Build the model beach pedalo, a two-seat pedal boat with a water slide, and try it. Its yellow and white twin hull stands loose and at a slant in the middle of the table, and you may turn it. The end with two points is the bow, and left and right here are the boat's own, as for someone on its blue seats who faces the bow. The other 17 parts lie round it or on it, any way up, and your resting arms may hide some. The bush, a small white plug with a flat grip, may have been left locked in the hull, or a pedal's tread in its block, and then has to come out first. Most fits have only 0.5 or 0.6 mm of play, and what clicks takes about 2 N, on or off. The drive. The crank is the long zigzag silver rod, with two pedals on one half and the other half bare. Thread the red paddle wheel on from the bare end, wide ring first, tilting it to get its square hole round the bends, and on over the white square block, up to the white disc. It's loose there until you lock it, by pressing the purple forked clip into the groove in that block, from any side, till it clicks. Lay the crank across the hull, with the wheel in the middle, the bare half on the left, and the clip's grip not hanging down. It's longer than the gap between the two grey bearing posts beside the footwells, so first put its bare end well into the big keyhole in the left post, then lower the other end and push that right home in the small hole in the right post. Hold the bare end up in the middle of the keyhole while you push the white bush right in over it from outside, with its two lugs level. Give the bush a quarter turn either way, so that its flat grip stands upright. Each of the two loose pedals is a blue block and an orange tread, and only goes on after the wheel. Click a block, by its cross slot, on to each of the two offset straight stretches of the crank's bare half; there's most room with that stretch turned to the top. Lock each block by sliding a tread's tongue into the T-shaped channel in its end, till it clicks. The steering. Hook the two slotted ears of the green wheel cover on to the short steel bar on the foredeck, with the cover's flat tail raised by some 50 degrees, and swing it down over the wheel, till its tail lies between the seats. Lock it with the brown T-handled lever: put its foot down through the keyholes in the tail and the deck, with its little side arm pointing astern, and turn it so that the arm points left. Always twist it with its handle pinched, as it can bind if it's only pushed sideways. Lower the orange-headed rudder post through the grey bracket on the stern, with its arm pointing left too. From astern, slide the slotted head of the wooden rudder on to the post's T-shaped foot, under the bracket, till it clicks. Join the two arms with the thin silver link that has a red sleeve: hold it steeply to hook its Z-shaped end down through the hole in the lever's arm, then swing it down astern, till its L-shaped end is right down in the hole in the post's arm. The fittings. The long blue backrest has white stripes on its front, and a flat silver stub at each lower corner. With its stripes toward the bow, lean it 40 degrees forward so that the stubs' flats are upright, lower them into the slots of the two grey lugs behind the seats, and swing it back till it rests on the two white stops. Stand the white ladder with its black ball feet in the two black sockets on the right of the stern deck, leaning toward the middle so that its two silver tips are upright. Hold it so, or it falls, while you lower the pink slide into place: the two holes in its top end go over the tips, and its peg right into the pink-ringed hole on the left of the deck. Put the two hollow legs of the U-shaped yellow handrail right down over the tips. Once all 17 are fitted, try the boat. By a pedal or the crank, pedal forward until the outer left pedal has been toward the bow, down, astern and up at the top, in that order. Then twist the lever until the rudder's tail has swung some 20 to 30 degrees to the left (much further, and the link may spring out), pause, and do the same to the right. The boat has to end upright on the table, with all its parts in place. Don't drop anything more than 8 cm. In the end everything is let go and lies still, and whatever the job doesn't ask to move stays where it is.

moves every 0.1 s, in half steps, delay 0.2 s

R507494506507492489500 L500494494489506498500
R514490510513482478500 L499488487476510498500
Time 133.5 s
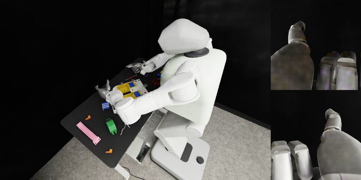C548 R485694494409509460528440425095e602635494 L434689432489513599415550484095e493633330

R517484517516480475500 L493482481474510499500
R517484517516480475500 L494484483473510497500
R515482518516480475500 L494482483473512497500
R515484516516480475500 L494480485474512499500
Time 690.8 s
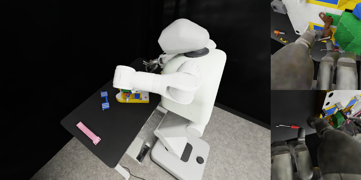C548 R537708498463587468568501426015e621606502 L502709445519596519426502567018e489607361

L503506501e505492518
L503506501e505490519
L501502504
hold
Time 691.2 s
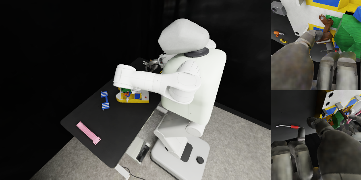C548 R537708498463587468568501426015e621606502 L502710445519596519426502567018e489607362

hold
hold
hold
L500500500500502500482
L500500500500502500482
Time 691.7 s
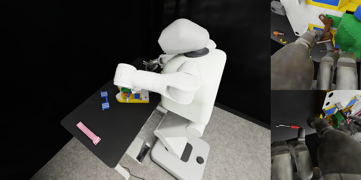C548 R537708498463587468568501426015e621606502 L502710445519596519426501567018e490606363

L500502500500500500492
L500502500500500500492
L500500500500500500492
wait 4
L500500500500510500492
L500500500500520500492
L499500498500522500492
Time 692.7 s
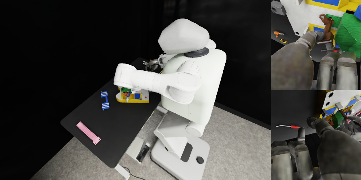C548 R537708498463587468568501426015e621606502 L502710445520596518428501570012e490606363

L499500498500522500492
L500500500498522501492
L500500500498522501492
L500500500500522500492
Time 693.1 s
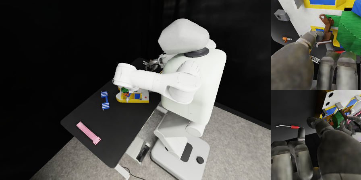C548 R537708498463587468568501426015e621606502 L502710445522596515441501581012e490606363

L500500500500522500492
L500500500500522500492
L500500500500522500492
L500500500500522500492
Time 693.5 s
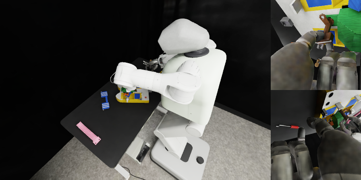C548 R537708498463587468568501426015e621606502 L502710445525596511455501589012e490606364

L500500500500522500492
L500500500500522500492
L502500499500522500492
L500500500500522500492
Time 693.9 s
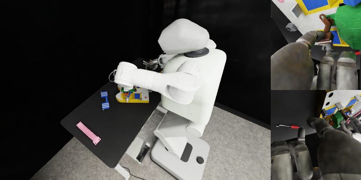C548 R537708498463587468568501426015e621606502 L502710445526596507471501596012e491606366

L500500500500522500492
L500500500500522500492
L502500499500522500492
L502500499498522501492
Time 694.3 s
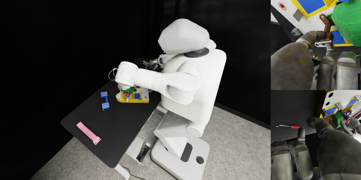C548 R537708498463587468568501426015e621606502 L502710445527596503485501599012e491607368

L500500500498524501492
L500500500500514500492
hold
hold
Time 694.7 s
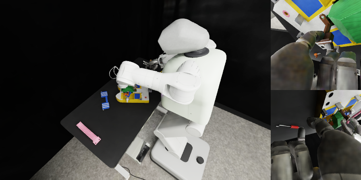C548 R537708498463587468568501426015e621606502 L502710445527596498501502600012e493608371

hold
L500500500500490500492
L500500500500480500492
L500500500500486500492
hold
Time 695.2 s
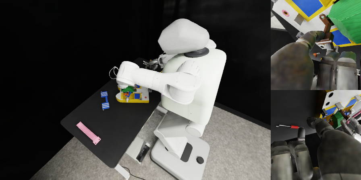C548 R537708498463587468568501426015e621606502 L502710445527596500496501600012e493608370

hold
hold
L500500500500500500514
L500500500500500500508
L500500500500500500505
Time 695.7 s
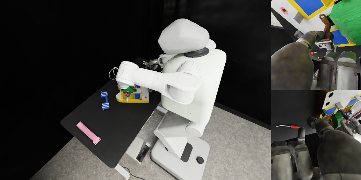C548 R537708498463587468568501426015e621606502 L502710445527596501492501600012e492608369

hold
hold
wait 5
R511506500502506493515
R522512500505512485515
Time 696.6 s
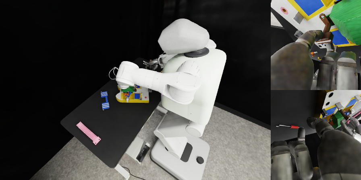C548 R537708498463587468568501426015e621606502 L502710445527596501492501600016e492608369

R523512500506514483508
R523510500506514483500
R523512500508514482500
R523512500509514484500
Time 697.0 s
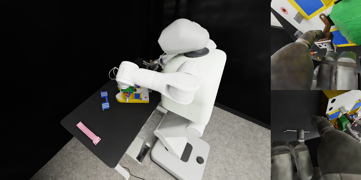C548 R542711497471592474560496420028e621604502 L502710445527596501492501600016e492608369

R523510500507514485500
R524512502506514483500
R523512500508512482500e464482501
R525512499508514482500e455478500
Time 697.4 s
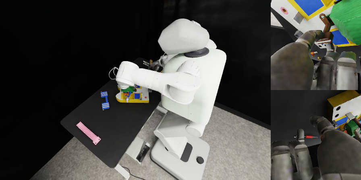C548 R546713498480596481551494414028e619602502 L502710445527596501492501600016e492608369

R522510500509514484500
R522512500507514485500
R523512500506514483500e397462483
R522510500508512482500
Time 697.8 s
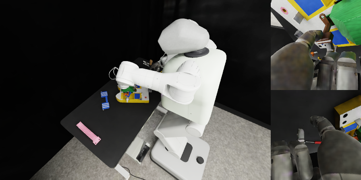C548 R553716498492599489539493408028e608598501 L502710445527596501492501600016e492608369

R517508500509510484500
R521510499507512485500
R519510499507512485500
R519510499506510487500e437496468
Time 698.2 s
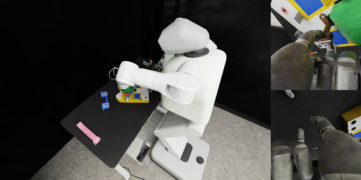C548 R558718498504600494529493404028e590593496 L502710445527596501492501600016e492608369

R515508501505508490500
R513506499505506490500
R515508499505508490500e458502475
R513508499505508490500e460502474
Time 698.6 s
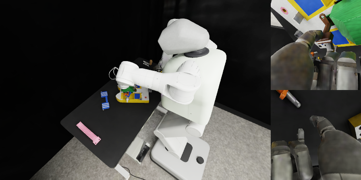C548 R561720498512599497521495402028e579593491 L502710445527596501492501600016e492608369

R509506501503506490500
R511504500503506492500
R510504498504504494500e467502476
R508504499502504495500e467502474
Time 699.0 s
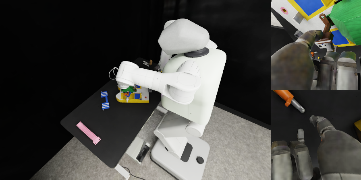C548 R563721498519598499516496401028e573593487 L502710445527596501492501600016e492608369

R504504500500502496500
R507504502502502495500
R507504502502504495500e474504476
R506502500502504495500e470502471
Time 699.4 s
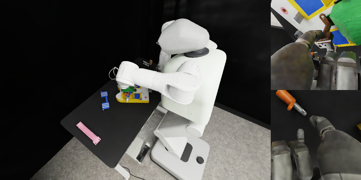C548 R565722498522598500513497401028e568594483 L502710445527596501492501600016e492608369

R504502499503502497500
R506504500501504497500
R507504502500504496500e476504475
R506502500502504495500e468504467
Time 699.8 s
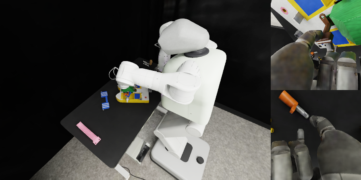C548 R566723498525597501510498401028e564595479 L502710445527596501492501600016e492608369

R502502499502502495500
R506504500
R507504502502502495500
R507502502502504495500e477508472
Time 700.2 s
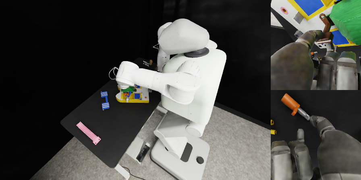C548 R567723497528596501508499400028e560595475 L502710445527596501492501600016e492608369

R504502500e477504472
hold
hold
hold
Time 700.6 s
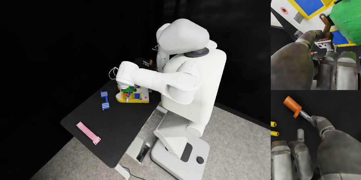C548 R568724498530595501506499400028e558596472 L502710445527596501492501600016e492608369

hold
R504508499502500499489
R506514500501500497489
R506514500501500497495
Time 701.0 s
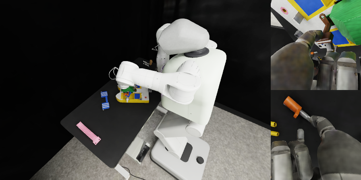C548 R569724498531595502506500400025e557597472 L502710445527596501492501600016e492608369

R506514500
R504512500501500497500
R504510500e488512485
R504510500e488512485
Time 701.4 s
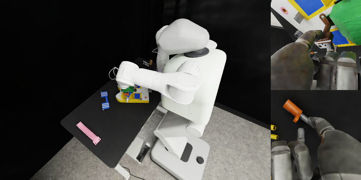C548 R570727498532595502506500400019e557600471 L502710445527596501492501600016e492608369

R504510499
R504508499
R503508501499500498500
R503506501
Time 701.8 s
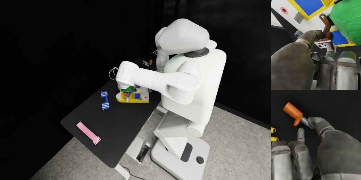C548 R571729497533594502506500400019e555603470 L502710445527596501492501600016e492608369

R502504499
R502504499
R503506501
R503506501
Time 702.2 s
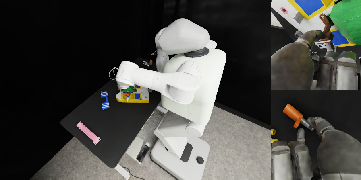C548 R571730497534594502506500400019e555604470 L502710445527596501492501600016e492608369

R503506501
R503506501
R502506499
R500506500
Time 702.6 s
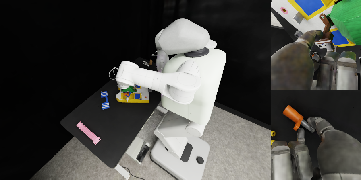C548 R572732498534594502506500400019e555605470 L502710445527596501492501600016e492608369

R500506500500500500493
R500506500500500500493
hold
hold
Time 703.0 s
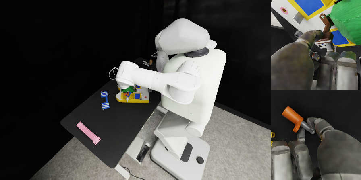C548 R572733498534594502506500400012e556606470 L502710445527596501492501600016e492608369

hold
hold
R500500500500500500495
R500500500500500500495
hold
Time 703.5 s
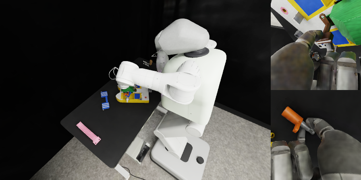C548 R572733498534594502506500400009e556606470 L502710445527596501492501600016e492608369

hold
hold
R500496500
R500492500
R500486500500500500495
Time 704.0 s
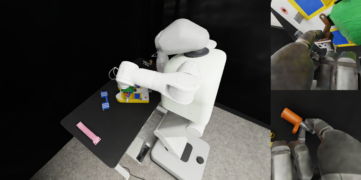C548 R572733498534594502506500400008e556606470 L502710445527596501492501600016e492608369

R500482500500500500495
R498476501500500500495
R498472501
R499484503
